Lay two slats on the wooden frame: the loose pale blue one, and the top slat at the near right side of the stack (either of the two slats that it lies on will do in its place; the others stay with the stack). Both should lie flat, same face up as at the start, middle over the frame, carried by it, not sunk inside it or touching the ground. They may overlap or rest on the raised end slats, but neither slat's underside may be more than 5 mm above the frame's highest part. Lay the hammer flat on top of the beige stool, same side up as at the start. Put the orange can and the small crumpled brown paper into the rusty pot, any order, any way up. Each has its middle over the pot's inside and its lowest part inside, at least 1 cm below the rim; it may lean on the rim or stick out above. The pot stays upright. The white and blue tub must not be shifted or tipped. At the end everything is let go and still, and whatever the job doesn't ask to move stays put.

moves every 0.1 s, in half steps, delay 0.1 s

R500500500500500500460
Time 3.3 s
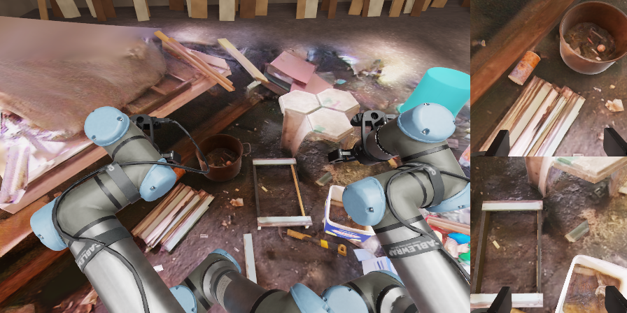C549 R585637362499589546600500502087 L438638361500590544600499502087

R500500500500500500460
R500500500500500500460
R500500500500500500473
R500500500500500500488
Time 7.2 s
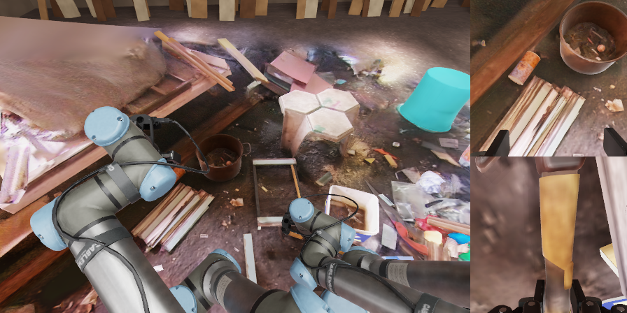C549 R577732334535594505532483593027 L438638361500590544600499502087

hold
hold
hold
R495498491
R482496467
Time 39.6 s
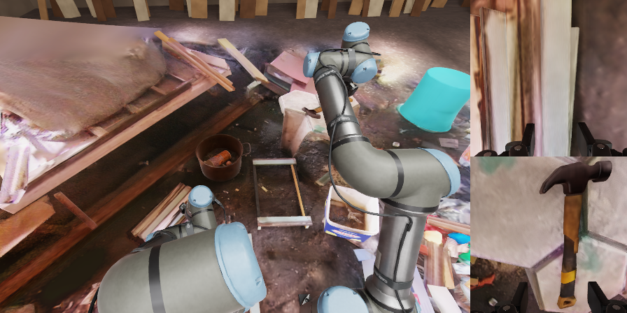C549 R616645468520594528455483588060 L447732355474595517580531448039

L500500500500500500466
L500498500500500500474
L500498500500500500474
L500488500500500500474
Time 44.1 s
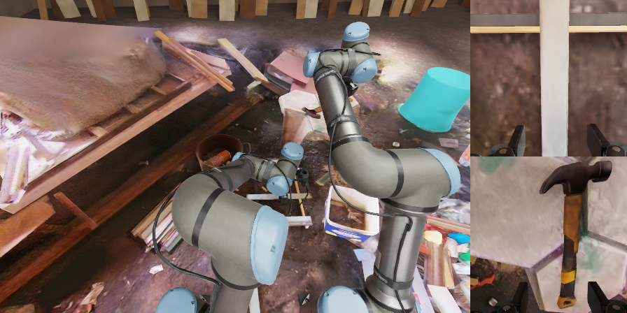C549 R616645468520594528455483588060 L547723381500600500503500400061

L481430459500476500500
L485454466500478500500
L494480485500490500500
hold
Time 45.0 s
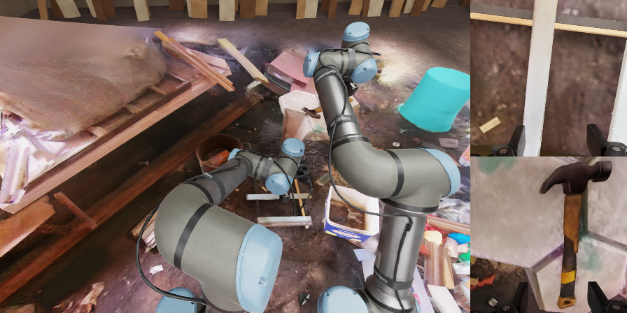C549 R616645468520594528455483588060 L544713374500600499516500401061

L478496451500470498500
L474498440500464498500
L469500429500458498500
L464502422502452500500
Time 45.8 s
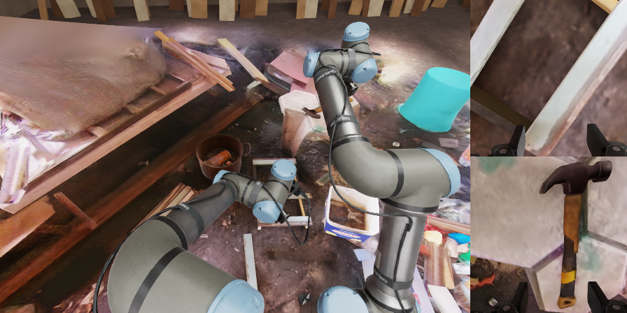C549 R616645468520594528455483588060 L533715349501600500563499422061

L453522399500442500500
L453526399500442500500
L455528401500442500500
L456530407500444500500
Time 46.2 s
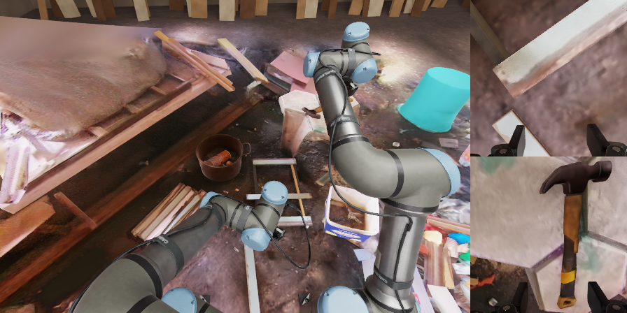C549 R616645468520594528455483588060 L525719331500600500587500450061

L458532411500446500500
L461534418500450500500
L464534424500454500500
L469532433500460500500
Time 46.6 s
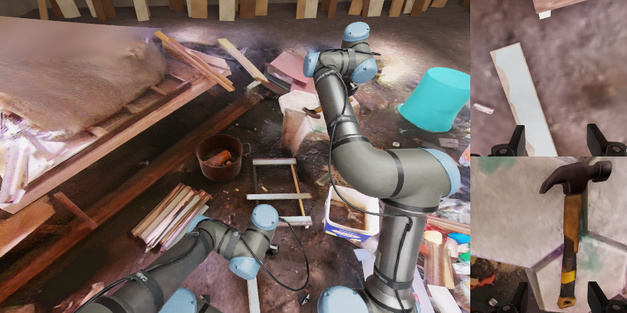C549 R616645468520594528455483588060 L517725315500600500598500481061

L472528442500464500500
L476524454500470500500
L483518465500478500500
L491512481500488500500
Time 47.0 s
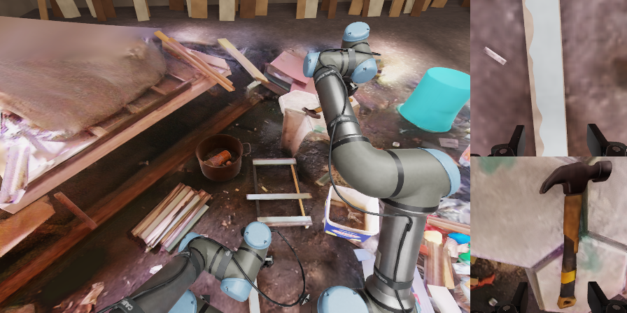C549 R616645468520594528455483588060 L512730305500600500600500502061

L497504492
hold
hold
hold
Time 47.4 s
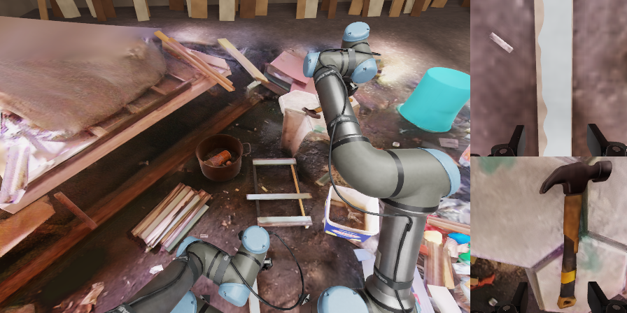C549 R616645468520594528455483588060 L511731303500600500600500506061

hold
L500510500
L500528500
L498536498
L498524498
L498508500
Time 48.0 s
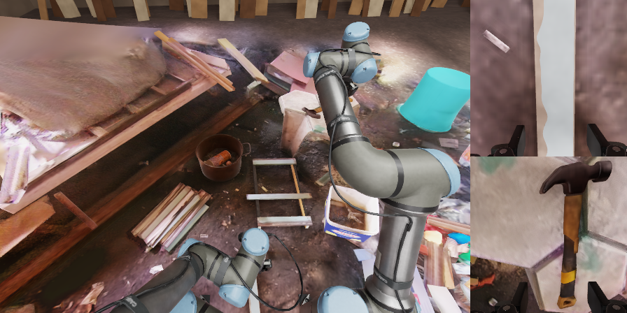C549 R616645468520594528455483588060 L511735303500600500600500506061

hold
hold
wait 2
L500498500500500500460
L500496500500500500460
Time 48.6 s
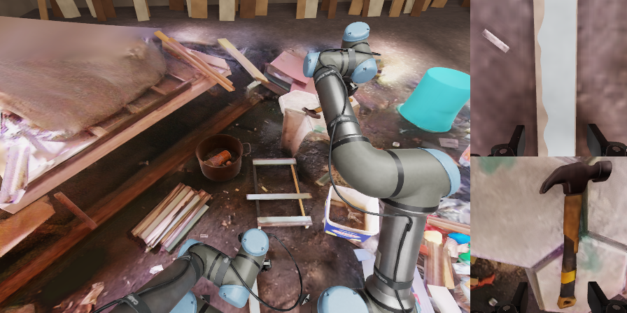C549 R616645468520594528455483588060 L511735303500600500600500506061

L500492498500500500460
L502490500502500500460
L502490502502500500464
L502492502502500500464
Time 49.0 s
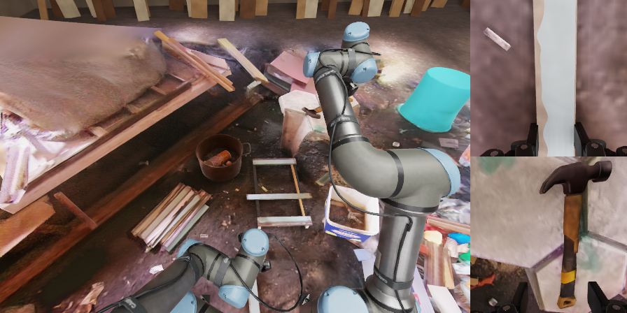C549 R616645468520594528455483588060 L511735303500600500600500506036

L503482505500498500464
L505472505
L526446518500482500490
L545428526500468500490
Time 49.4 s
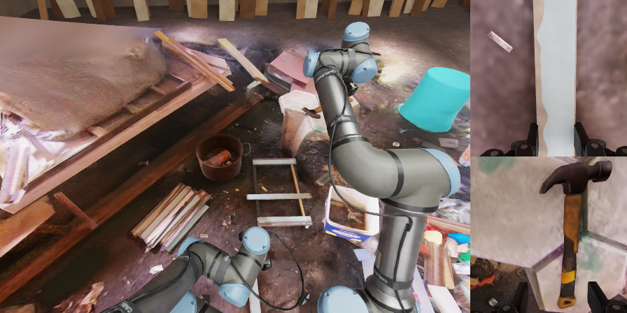C549 R616645468520594528455483588060 L512731303500600500600500508036

L564414537500458500490
L564416537500458500490
L562422535500460500490
L556426532500462500490
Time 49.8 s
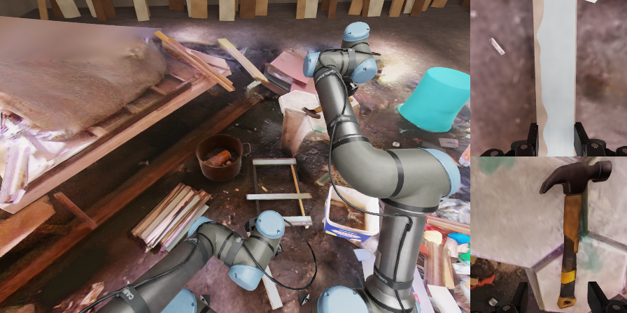C549 R616645468520594528455483588060 L522717309500600500595500532036

L536456519500478500490
L517480510500492500490
hold
hold
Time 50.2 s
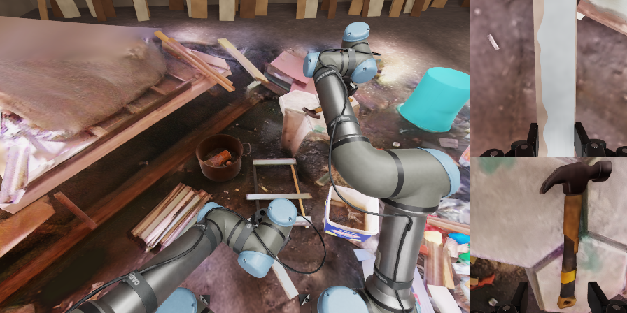C549 R616645468520594528455483588060 L528710312500600500590501543036

hold
hold
L503496508502496500490
L514490532502486500490
L529482569500472500490
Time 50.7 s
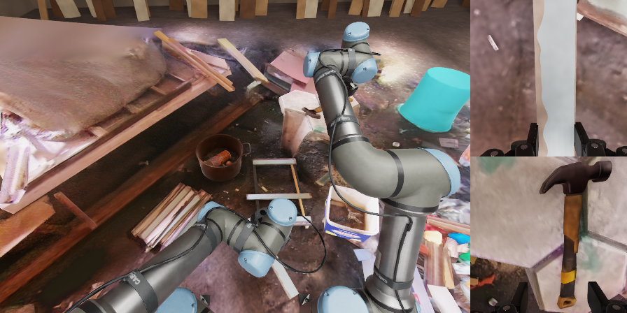C549 R616645468520594528455483588060 L528709313500600500590500545036

L542478607500460498490
L550480638500448500490
L554488665502440500490
L555498687500434500490
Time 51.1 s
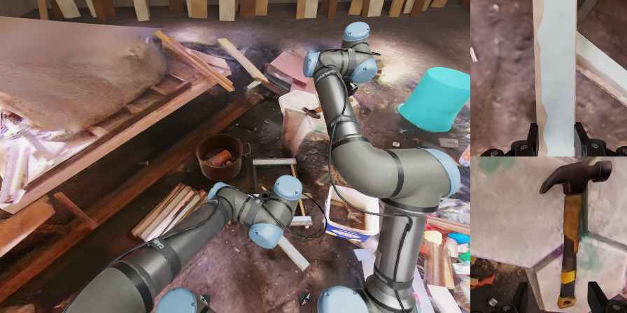C549 R616645468520594528455483588060 L536706333500600500575500566036

L550512699500430500490
L543526704500428500490
L535538699500430500490
L523548687500436500490
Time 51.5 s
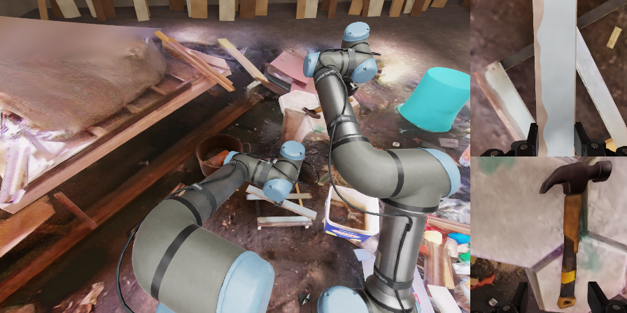C549 R616645468520594528455483588060 L545708368500600500540500592036

L515554668500442500490
L507556640500450500490
L502546605500462500490
L499530564500476500490
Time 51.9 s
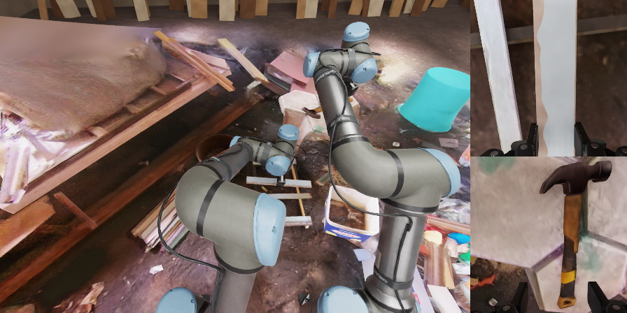C549 R616645468520594528455483588060 L547717397500600500506500600036

L500514528500488500490
L499504508
hold
hold
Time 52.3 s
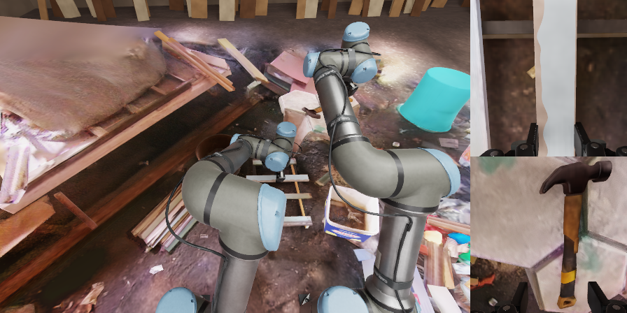C549 R616645468520594528455483588060 L547720403500600500498500600036

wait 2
L500512500
L500530500
L500540500
L500528498
L500510498
